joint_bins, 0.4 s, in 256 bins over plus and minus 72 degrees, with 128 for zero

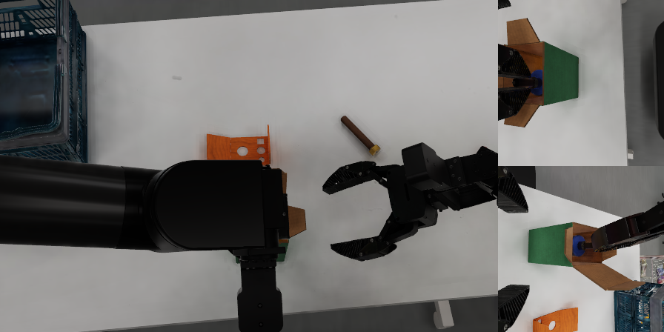R joints -38 -55 72 -82 -31 -11 47, 387 -133 97, 2 82 -57, 100 -3 0, 84. L joints -87 21 -116 -108 -31 5 -66, 381 -13 136, 25 -2 -97, 7 100 0, 11. Camera 146 19 905, 39 -4 -92, -11 -99 0

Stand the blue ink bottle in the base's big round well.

128 128 128 128 128 128 128 210 130 127 127 130 126 128 129 0
